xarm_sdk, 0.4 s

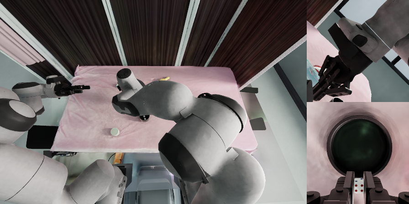R 481 136 98, 2 1 -100, 63 -78 0, 9. L 487 399 263, 5 -100 1, -70 -3 71, 85. Camera 119 -5 877, 42 0 -91, 0 -100 0
right.set_servo_cartesian([481.2, 136.4, 97.9, -180.0, -1.2, 38.9])
right.set_gripper_position(90)
left.set_servo_cartesian([487.3, 398.6, 262.7, 89.4, -44.9, 3.1])
left.set_gripper_position(847)

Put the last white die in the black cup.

right.set_servo_cartesian([418.1, 83.5, 118.0, -180.1, 0.0, 38.9])
right.set_gripper_position(5)
left.set_servo_cartesian([487.0, 398.7, 262.8, 89.4, -44.8, 3.0])
left.set_gripper_position(845)
